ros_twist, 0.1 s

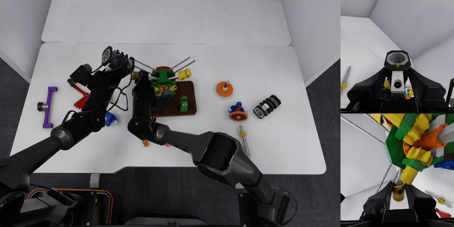R 428 96 158, 96 7 -27, -28 22 -93, 32. L 412 170 260, 96 -16 -24, 6 -71 71, 54. Camera -1 3 849, 39 -1 -92, 1 -100 2

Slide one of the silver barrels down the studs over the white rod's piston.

right_twist: {linear: {x: 0.001, y: -0.014, z: 0.014}, angular: {x: 0.54, y: 0.06, z: 0.02}}
right_gripper: {position: 0.027}
left_twist: {linear: {x: 0.000, y: 0.000, z: 0.000}, angular: {x: 0.00, y: 0.00, z: 0.00}}
left_gripper: {position: 0.013}
